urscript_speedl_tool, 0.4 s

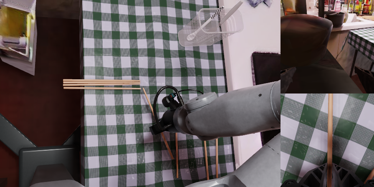R 331 816 51, -6 100 -1, 91 6 41, 5. L -389 679 68, 31 30 90, 95 -3 -32, 83. Camera 857, 31 94 16, 95 -31 0

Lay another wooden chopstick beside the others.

speedl(in_tool([0.240, -0.141, 0.020, 0.00, -0.11, -1.92]), a=5) # right
rq_move(255) # right
speedl(in_tool([0.000, 0.000, 0.000, 0.00, 0.00, 0.00]), a=5) # left
rq_move(0) # left
